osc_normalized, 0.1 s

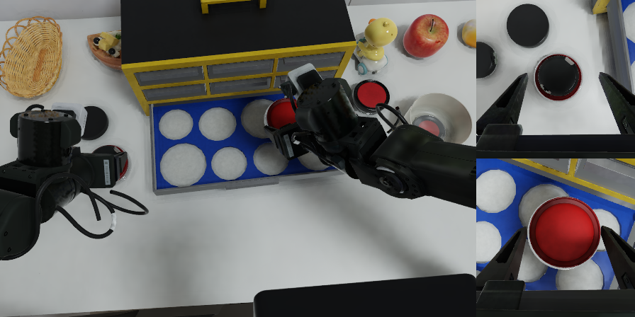R 346 -58 80, 64 30 -71, 41 -91 -2, 81. L 304 270 75, 58 -6 -81, -11 -99 -1, 79. Camera 74 50 656, 34 -2 -94, -7 -100 0

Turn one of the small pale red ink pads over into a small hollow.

[0.032, 0.050, -0.031, 0.003, -0.003, -0.001, -0.44, 0.003, 0.011, -0.063, 0.002, 0.009, 0.001, -0.72]
